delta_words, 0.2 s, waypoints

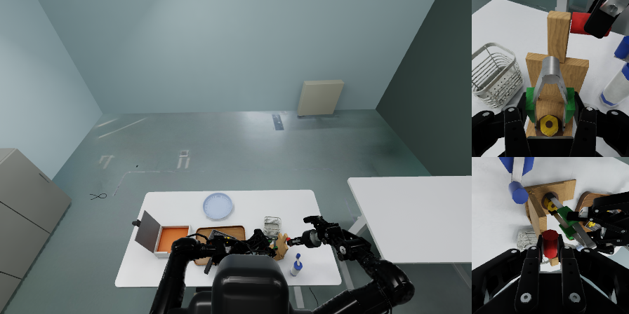R 256 1038 404, -48 85 21, -87 -42 -27, 22. L 172 1094 415, 67 66 35, 46 0 -89, 53. Camera 1239, -1 72 69, 100 2 0

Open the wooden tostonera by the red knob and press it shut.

R right 0 tipaway 0 close 22 L right 0 tipaway 0 close 1
